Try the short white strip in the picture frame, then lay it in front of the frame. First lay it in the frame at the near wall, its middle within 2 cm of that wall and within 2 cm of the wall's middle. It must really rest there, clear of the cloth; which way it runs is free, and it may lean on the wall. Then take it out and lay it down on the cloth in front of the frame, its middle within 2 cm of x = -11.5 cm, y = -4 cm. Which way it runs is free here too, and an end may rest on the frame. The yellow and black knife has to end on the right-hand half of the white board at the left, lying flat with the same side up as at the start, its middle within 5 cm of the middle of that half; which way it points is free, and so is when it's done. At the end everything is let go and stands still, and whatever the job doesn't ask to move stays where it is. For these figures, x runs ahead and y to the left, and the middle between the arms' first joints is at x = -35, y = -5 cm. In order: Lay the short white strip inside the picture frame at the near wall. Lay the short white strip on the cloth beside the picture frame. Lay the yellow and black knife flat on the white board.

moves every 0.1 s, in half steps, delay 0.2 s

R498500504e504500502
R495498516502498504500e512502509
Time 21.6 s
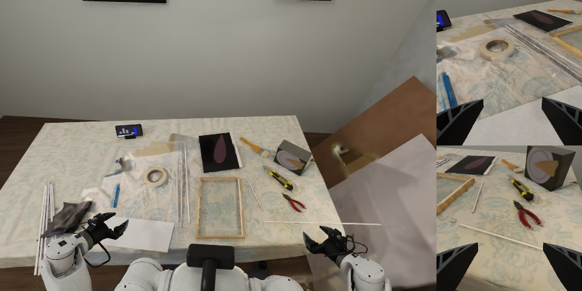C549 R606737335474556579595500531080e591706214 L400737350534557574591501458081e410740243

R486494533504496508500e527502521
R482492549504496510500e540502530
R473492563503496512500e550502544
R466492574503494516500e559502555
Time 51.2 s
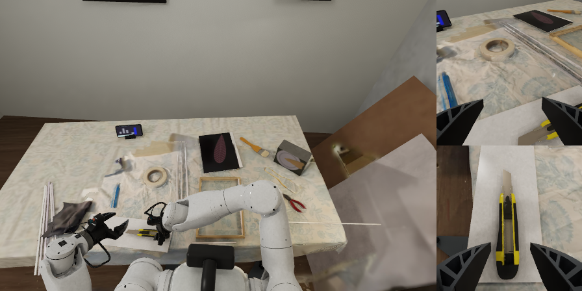C549 R440749340451586511509492599049e543660335 L400737350534557574591501458081e410740243

hold
hold
hold
hold
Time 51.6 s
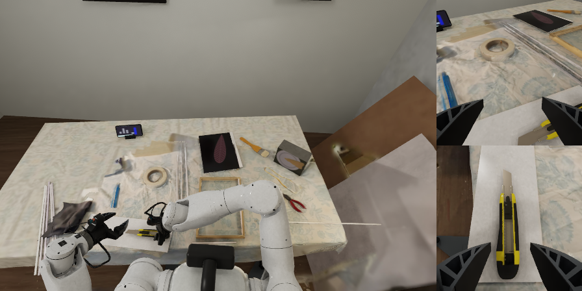C549 R440749340451586511509492599049e543660335 L400737350534557574591501458081e410740243

hold
hold
hold
hold
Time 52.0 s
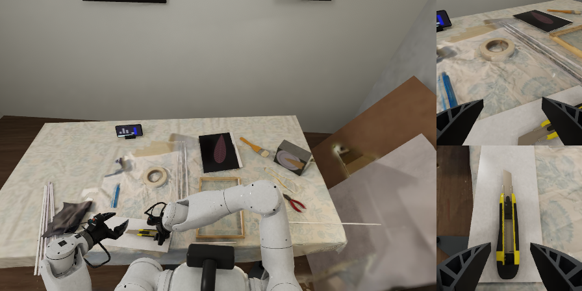C549 R440749340451586511509492599049e543660335 L400737350534557574591501458081e410740243

done
